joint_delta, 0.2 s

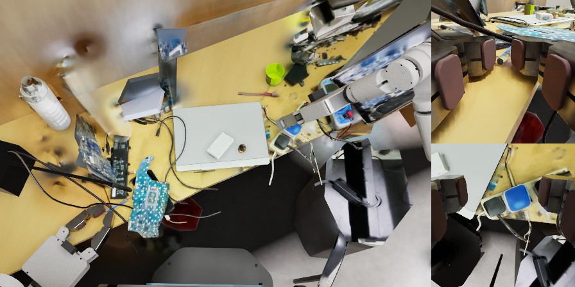R joints -25 57 56 -86 68 105 4, 597 -253 169, 24 29 -93, 52 -85 -14, 101. L joints 136 49 83 92 14 48 137, 314 341 19, 82 -55 -13, -56 -83 0, 29. Camera 73 -18 1241, 37 1 -93, 2 -100 0

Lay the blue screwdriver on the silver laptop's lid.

L518484497537499457492499
